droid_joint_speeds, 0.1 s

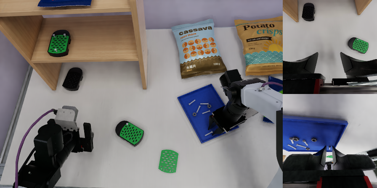R joints 11 107 62 -48 -6 72, 271 -198 16, -8 9 -99, -87 -49 2, 20. L joints -11 37 16 -15 -3 -3, 234 269 88, 81 -9 -58, -11 -99 0, 82. Camera -14 -12 852, 46 9 -88, 4 -100 -8

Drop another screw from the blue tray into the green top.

[0.01, -0.01, 0.01, -0.03, 0.02, 0.00, 0.80, 0.00, 0.00, 0.00, 0.00, 0.00, 0.00, 0.07]
